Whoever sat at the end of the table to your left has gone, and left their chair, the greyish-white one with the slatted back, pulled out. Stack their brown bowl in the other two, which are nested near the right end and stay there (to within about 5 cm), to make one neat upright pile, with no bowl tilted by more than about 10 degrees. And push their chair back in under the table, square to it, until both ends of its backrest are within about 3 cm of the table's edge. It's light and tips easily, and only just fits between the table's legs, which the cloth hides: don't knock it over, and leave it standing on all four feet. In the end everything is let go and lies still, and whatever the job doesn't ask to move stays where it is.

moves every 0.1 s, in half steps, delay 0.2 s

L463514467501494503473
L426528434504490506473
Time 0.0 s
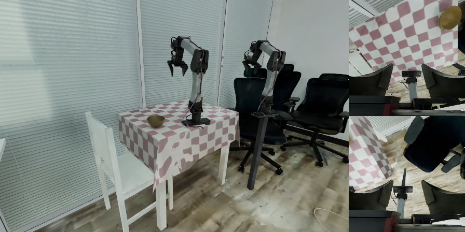C519 R670530637485589544594500534087 L504531579486588545595499531087

L398534407507486511483
L397522404513494516500
L402514415518502520500
L399518420518504521500
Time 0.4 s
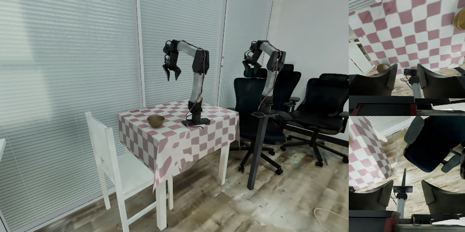C519 R670530637485589544594500534087 L491538567481590539590500544060

L398522424516506521500
L395522425515506523500
L393520426515506523500
L387528426514506520500
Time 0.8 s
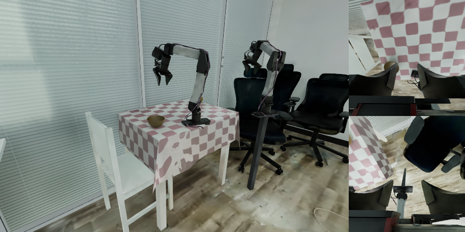C519 R670530637485589544594500534087 L475544549472587541585503553060

L382536427513504517500
L383538425512504519500
L383536425512502519500
L382532422511500521500
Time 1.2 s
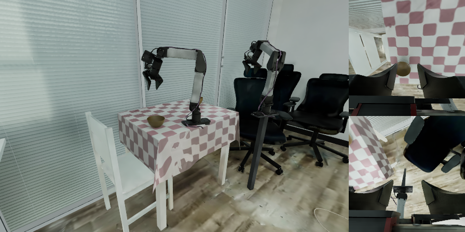C519 R670530637485589544594500534087 L457549533463583541580506559060

L378530421511500521500
L372522419512498526500
L369512417511498528500
L369512415511496528500
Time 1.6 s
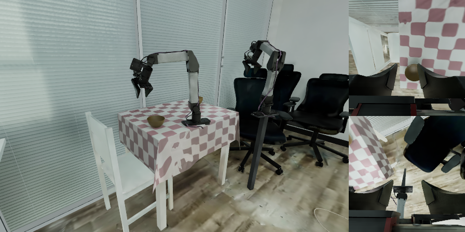C519 R670530637485589544594500534087 L441559517458581541576506565060

L369514415509496527500
L372516414510494525500
L373518412509494522500
L373520410509492522500
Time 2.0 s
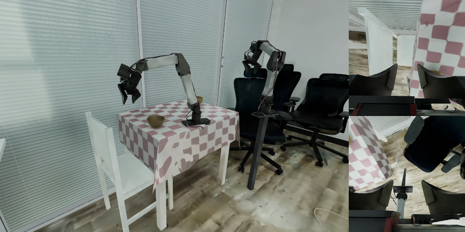C519 R670530637485589544594500534087 L422566502448576540570510571060

L381520413509492521500
L389522419512492519500
L407518434512492515500
L424516446512494513500
